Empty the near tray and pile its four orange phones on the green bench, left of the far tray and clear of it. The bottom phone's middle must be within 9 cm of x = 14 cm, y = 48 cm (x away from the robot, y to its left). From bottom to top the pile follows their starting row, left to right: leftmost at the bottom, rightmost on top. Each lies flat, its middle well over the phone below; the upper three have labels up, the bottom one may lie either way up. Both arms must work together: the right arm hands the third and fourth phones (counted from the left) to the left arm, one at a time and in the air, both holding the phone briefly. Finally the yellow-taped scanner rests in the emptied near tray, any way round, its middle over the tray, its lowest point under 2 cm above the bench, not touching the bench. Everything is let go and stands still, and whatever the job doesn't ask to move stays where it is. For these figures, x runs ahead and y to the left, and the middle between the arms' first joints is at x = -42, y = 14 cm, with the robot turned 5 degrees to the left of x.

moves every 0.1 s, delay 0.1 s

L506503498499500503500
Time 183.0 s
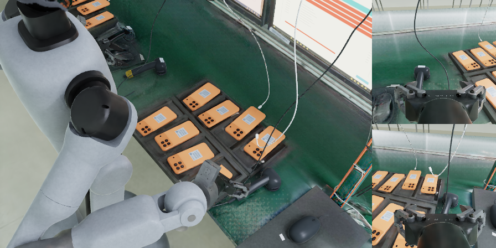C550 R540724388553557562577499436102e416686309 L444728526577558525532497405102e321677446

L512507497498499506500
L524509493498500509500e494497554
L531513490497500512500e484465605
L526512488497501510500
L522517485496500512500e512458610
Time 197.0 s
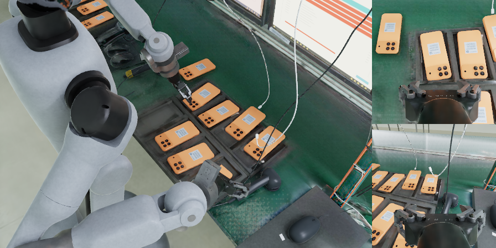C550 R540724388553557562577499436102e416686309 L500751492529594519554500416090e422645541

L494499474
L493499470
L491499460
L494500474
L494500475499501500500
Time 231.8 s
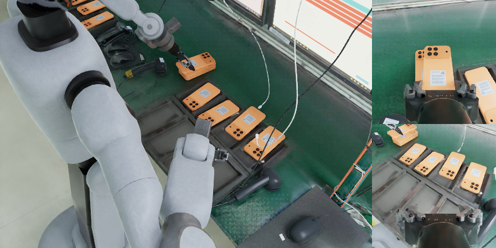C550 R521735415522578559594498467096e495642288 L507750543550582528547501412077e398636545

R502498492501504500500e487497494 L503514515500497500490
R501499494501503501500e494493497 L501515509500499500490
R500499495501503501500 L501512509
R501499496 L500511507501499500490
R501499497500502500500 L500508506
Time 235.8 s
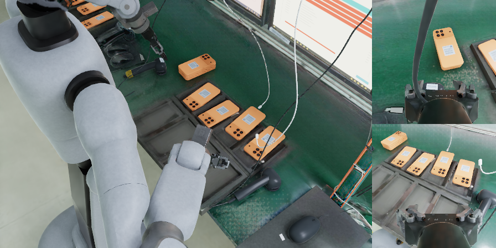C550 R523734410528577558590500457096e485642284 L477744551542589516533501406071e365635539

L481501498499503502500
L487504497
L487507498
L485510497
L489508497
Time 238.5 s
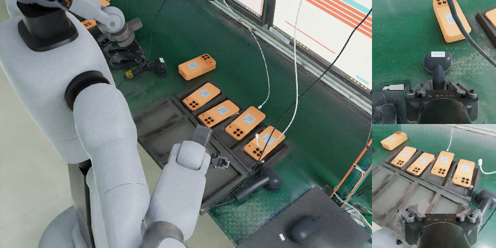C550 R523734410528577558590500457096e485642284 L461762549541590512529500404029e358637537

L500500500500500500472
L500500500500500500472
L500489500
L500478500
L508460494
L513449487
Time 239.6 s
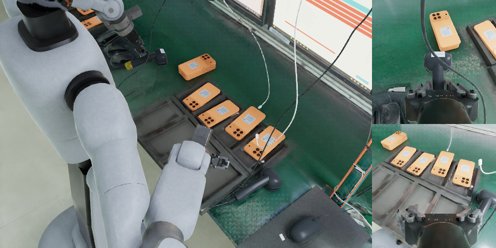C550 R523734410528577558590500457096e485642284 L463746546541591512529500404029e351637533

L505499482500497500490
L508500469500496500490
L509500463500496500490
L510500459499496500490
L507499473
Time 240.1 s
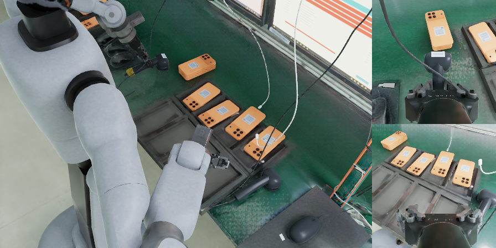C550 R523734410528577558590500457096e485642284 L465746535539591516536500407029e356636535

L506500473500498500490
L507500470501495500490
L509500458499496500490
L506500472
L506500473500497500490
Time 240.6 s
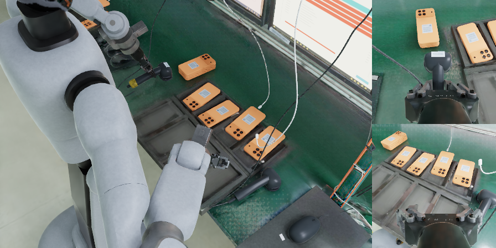C550 R523734410528577558590500457096e485642284 L469747520538591518543500410029e367636540

L507500470500495500490
L509500459499496500490e536514509
L506499474e522514505
L507499472500497499490
L509499470500495499490
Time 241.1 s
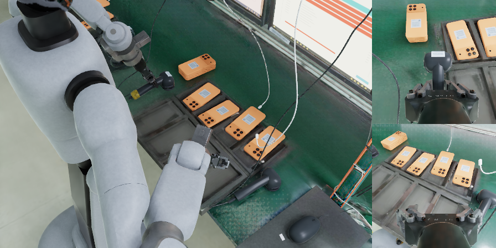C550 R523734410528577558590500457096e485642284 L471747507536591521550501413029e381641544

L510499459499496500490
L507499474
L507501474500498499490e532516498
L507504471500495499490
L509505465499496500490
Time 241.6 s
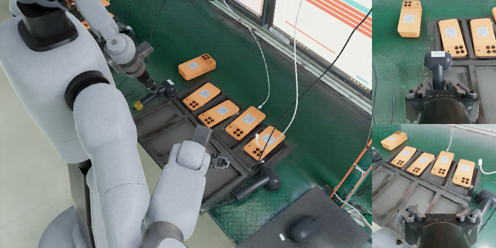C550 R523734410528577558590500457096e485642284 L474748492535591525557501418029e400647545

L506502479
L505508489
L504514493e521503495
L503515492500499500490e522501495
L503511495
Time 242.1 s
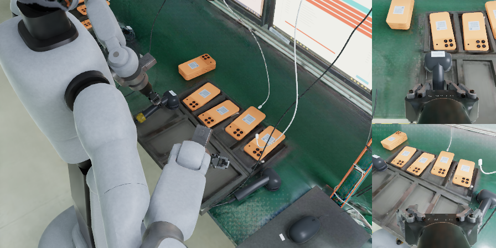C550 R523734410528577558590500457096e485642284 L477752482534591524559500419029e415653542

L502509496
L501508497
L502507498e514495497
L502506498e517492497
L503505499
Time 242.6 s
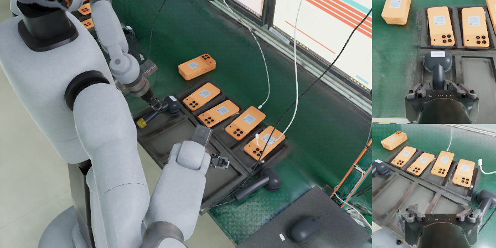C550 R523734410528577558590500457096e485642284 L477757480534591525559500420029e421653540

L502505498
L502505498
L501503499e509496498
Le508495498
L502499501
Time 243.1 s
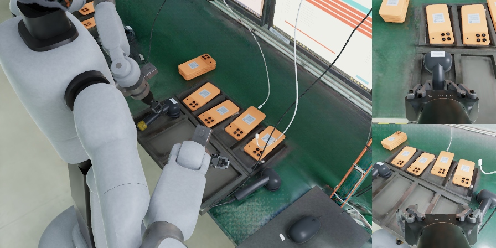C550 R523734410528577558590500457096e485642284 L477759479533591525559500420029e425652539

hold
hold
L501499500500499499537
L501499500500499499537
L500500500500500500533
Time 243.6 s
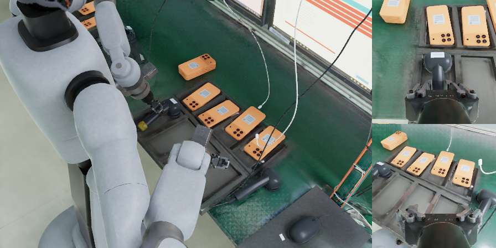C550 R523734410528577558590500457096e485642284 L478758479534591525560500420041e425652539

L499500500500500500514
hold
hold
hold
hold
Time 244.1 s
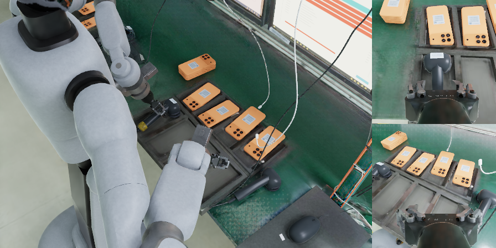C550 R523734410528577558590500457096e485642284 L478758479534591525560500420064e425650539

L500488500
L500475500
L500457498
L497448496
L497443494e498462504
L496443494e498458502
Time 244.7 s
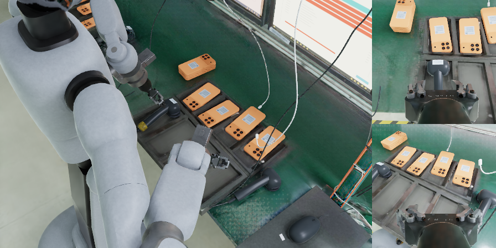C550 R523734410528577558590500457096e485642284 L476741479533591526561500420064e423643541

L499464497
L501488498
hold
hold
hold
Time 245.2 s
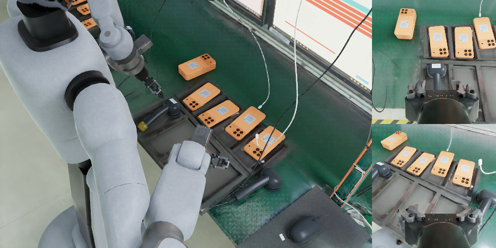C550 R523734410528577558590500457096e485642284 L476730478534590525560499420064e423634541

hold
hold
hold
hold
hold
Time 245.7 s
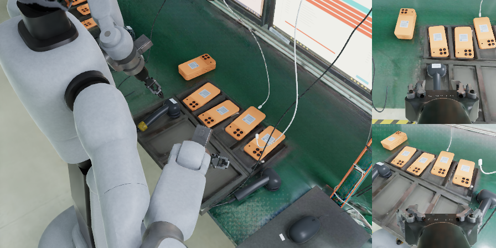C550 R523734410528577558590500457096e485642284 L476730478534590525560500420064e423634541

hold
hold
hold
hold
hold
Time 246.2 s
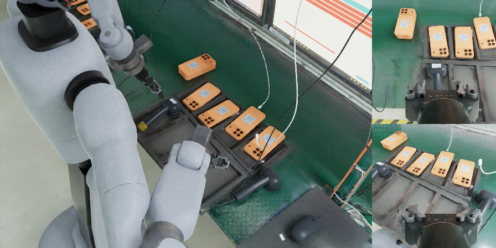C550 R523734410528577558590500457096e485642284 L476730478534591525560500420064e423634541

done
